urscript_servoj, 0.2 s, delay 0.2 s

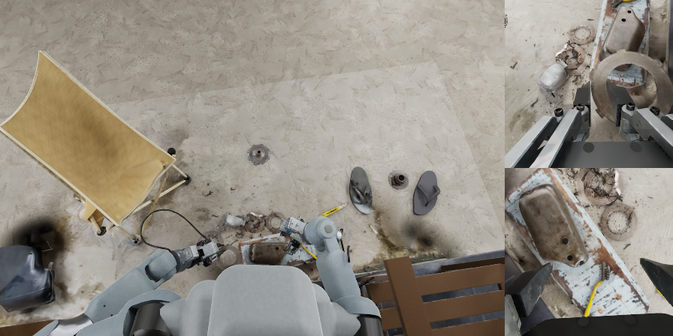R joints -76 71 16 114 -62 -39 -85, 276 -133 175, 8 23 -97, 94 -35 -1, 101. L joints 96 -32 -9 -117 -12 15 22, 220 123 201, 29 -61 -74, -91 -42 0, 19. Camera 74 23 1561, 33 0 -94, 3 -100 1
servoj([-1.3263, 1.2454, 0.2845, 1.9881, -1.0766, -0.6866, -1.4850]) # right
rq_move(1) # right
servoj([1.6779, -0.5635, -0.1491, -2.0405, -0.2037, 0.2591, 0.3859]) # left
rq_move(207) # left

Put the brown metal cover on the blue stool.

servoj([-1.3230, 1.2550, 0.3151, 1.9984, -1.0897, -0.6892, -1.5039]) # right
rq_move(0) # right
rq_move(255) # left
